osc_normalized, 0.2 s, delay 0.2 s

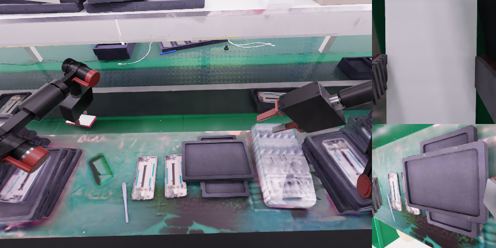R 447 -242 214, 28 60 -75, -8 -76 -64, 70. L 648 479 53, 9 36 -93, 97 -22 1, 55. Base. Head 0 50. Camera 106 1 627, 65 1 -76, -2 -100 -3

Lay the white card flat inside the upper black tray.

[0.000, 0.000, 0.000, 0.000, 0.000, 0.000, -1.00, 0.015, -0.081, 0.003, -0.002, 0.023, -0.114, -0.39, 0.000, 0.000, 0.000, 0.000, 0.000]
